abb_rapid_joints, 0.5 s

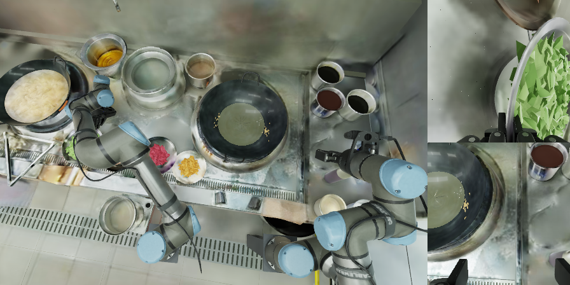R joints -73 -54 -111 -79 83 16, 370 -344 483, 48 0 -88, -1 -100 0, 88. L joints -51 -148 -57 -89 130 144, 543 761 63, -66 29 -69, -63 28 72, 9. Camera 109 45 1207, 34 3 -94, 8 -100 0
T_ROB_R: MoveAbsJ [-73.2,-53.8,-110.5,-79.0,82.9,15.6], vmax, fine, tool0;
T_ROB_R: g_MoveTo 87.5;
T_ROB_L: MoveAbsJ [-51.4,-147.7,-56.6,-89.1,129.7,144.4], vmax, fine, tool0;
T_ROB_L: g_MoveTo 8.6;

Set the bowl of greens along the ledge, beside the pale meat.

T_ROB_R: g_MoveTo 87.6;
T_ROB_L: MoveAbsJ [-51.3,-148.0,-56.7,-88.8,129.7,144.5], vmax, fine, tool0;
T_ROB_L: g_MoveTo 0.0;
